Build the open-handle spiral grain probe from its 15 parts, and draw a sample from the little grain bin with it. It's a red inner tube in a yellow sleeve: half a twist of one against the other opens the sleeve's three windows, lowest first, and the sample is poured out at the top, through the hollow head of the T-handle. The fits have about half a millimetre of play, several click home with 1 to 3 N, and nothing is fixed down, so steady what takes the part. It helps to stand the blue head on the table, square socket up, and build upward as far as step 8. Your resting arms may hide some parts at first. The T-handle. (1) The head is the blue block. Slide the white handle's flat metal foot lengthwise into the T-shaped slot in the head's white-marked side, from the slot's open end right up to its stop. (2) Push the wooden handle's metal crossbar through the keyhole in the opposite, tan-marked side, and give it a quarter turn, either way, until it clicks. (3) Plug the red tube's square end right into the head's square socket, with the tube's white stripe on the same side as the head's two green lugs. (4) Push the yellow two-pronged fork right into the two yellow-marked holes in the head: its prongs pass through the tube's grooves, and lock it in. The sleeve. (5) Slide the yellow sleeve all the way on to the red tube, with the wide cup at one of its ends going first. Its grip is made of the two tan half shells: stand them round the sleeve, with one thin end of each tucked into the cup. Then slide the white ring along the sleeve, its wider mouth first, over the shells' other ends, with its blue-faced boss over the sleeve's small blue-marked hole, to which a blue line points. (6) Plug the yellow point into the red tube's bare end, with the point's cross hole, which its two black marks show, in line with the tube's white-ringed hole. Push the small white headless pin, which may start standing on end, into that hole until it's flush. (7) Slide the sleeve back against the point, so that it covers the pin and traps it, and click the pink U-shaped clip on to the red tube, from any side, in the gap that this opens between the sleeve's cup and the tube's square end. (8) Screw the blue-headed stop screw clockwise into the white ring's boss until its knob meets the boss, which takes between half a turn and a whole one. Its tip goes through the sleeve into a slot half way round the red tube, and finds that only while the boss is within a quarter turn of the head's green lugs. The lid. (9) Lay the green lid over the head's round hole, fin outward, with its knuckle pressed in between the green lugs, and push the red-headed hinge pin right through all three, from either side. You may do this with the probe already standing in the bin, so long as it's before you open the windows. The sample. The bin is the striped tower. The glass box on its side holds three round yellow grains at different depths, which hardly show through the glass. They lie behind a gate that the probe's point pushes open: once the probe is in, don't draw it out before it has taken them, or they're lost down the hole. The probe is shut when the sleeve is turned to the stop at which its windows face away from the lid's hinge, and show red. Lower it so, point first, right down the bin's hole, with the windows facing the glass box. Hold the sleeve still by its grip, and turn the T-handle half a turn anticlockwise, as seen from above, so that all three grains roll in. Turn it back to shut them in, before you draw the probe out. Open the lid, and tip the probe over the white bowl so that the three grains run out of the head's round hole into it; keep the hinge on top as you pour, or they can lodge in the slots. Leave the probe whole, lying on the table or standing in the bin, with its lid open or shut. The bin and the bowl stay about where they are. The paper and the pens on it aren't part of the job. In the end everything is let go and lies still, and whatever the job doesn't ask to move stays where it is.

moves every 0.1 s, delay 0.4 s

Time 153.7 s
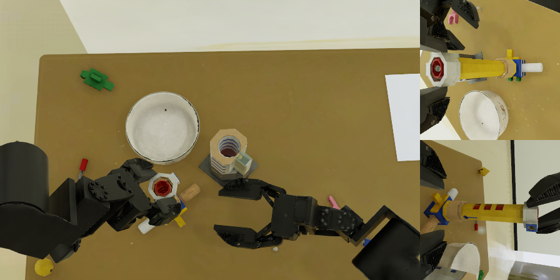C576 R509765281405526514514499599059e614703215 L488737288539587530440500580048e394674242

L497503497499506501490
L497503498499507501490
L496503500500505501490
L497503500
L497503500499498501490
